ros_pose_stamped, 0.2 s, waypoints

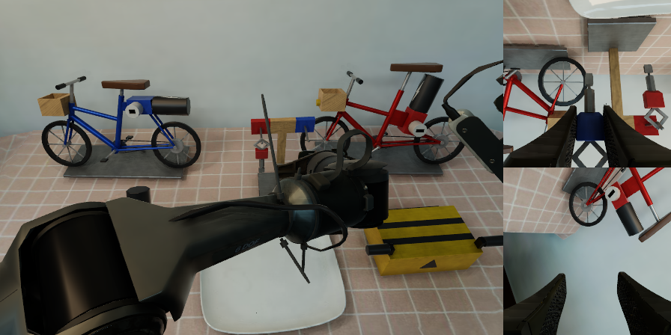R 371 -350 260, 75 -32 -58, 64 60 48, 49. L 405 -85 147, 80 0 -60, 0 100 0, 24. Camera 15 16 541, 70 1 -72, 0 -100 -2
right_pose: {position: {x: 0.3708, y: -0.3504, z: 0.2597}, orientation: {x: 0.442, y: 0.772, z: 0.052, w: 0.454}}
right_gripper: {position: 0.0493}
left_pose: {position: {x: 0.4051, y: -0.0848, z: 0.1465}, orientation: {x: 0.003, y: 0.895, z: 0.001, w: 0.445}}
left_gripper: {position: 0.0235}

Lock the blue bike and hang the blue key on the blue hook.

right_pose: {position: {x: 0.3712, y: -0.3501, z: 0.2603}, orientation: {x: 0.443, y: 0.772, z: 0.053, w: 0.453}}
right_gripper: {position: 0.0505}
left_pose: {position: {x: 0.4226, y: -0.0822, z: 0.1384}, orientation: {x: 0.012, y: 0.893, z: 0.012, w: 0.449}}
left_gripper: {position: 0.0000}
